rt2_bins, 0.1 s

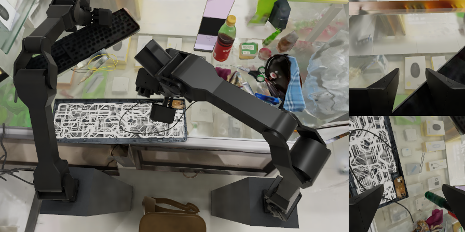R 284 31 148, 35 23 -91, 93 -18 32, 85. L 629 331 24, 65 -3 -76, -4 -100 0, 38. Camera -26 -10 785, 34 1 -94, 5 -100 1

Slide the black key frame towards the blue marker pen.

0 128 128 128 128 128 128 1 125 123 128 128 131 125 143
